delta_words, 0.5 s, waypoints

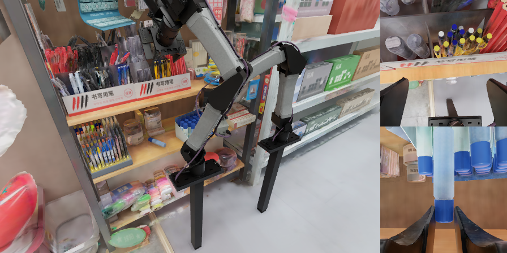R 74 450 858, -28 77 57, -92 -4 -39, 21. L -105 182 745, -36 57 74, 90 -1 44, 87. Camera 604, -1 53 85, 100 1 0

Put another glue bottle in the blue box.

R left 25 down 40 away 3 tipnear 2 ccw 1 tipleft 3 close 10 L right 0
